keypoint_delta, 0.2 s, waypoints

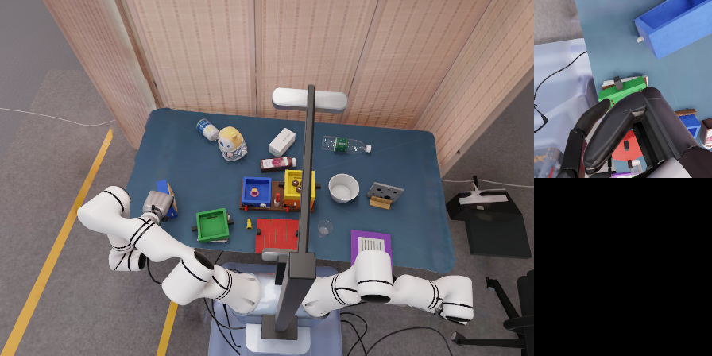R 451 1293 314, -40 -1 92, 1 100 1, 29, tips -17 92 122, -33 116 147, -32 73 91, -46 74 76, -62 80 65. L -353 1116 487, 27 96 6, 15 -10 98, 29, tips 17 90 118, 41 116 147, 35 74 84, 48 75 70, 64 78 60. Camera 1301, 1 87 49, 100 -1 0

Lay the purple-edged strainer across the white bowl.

R497500506500505500500496500t500500500i500500500m500500500 L500500500501499507499501494t500500500i500499500
